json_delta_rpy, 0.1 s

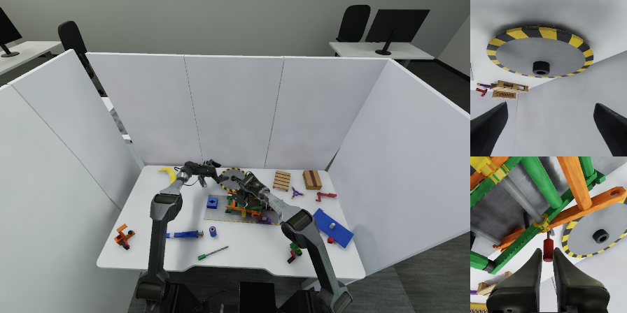R 459 -13 93, 42 0 -91, 52 82 24, 12. L 572 128 97, 41 -71 -57, 86 51 -3, 99. Camera -95 19 944, 68 4 -73, 5 -100 0

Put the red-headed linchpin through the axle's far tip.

{"right": {"position": {"x": 0.3, "y": 0.6, "z": -2.1}, "grip": 0.00}, "left": {"grip": 1.00}}
